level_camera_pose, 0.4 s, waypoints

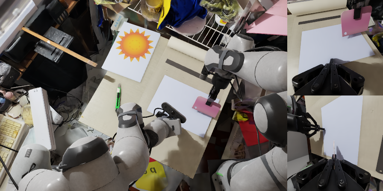R 304 1123 343, -22 85 -48, 38 53 76, 3. L 134 1190 280, 34 85 41, 75 1 -66, 0. Camera 1207, 0 95 32, 100 0 0
R576781336478585452538553576003 L534798320534585541575501434000

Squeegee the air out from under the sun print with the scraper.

R576786325477586454539552577000 L534800320534585541575502434000
